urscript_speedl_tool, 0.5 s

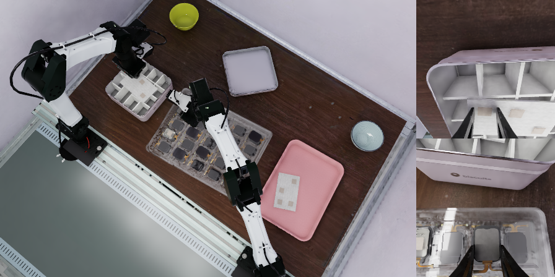R -83 1143 438, -47 84 28, 49 -2 87, 33. L -272 1106 573, 1 100 0, 77 -1 -63, 28. Camera 1175, 0 96 28, 100 0 0

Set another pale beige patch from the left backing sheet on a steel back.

speedl(in_tool([0.002, -0.001, -0.002, 0.00, 0.00, 0.00]), a=5) # right
rq_move(193) # right
speedl(in_tool([0.000, 0.000, 0.001, 0.00, 0.00, 0.00]), a=5) # left
rq_move(182) # left
